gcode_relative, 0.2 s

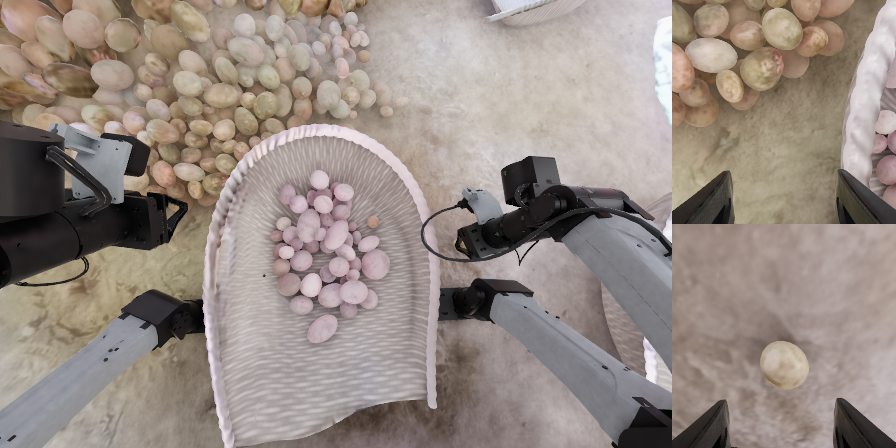R 134 -324 55, -1 -1 -100, 26 -97 0, 52. L 183 255 227, 51 -8 -85, -16 -99 -1, 50. Camera 53 1 573, 25 -4 -97, -4 -100 3

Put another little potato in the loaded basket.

T1 G91 G1 X-1.0 Y-0.4 Z-22.6 A0.0 B0.0 C0.0 S51.7
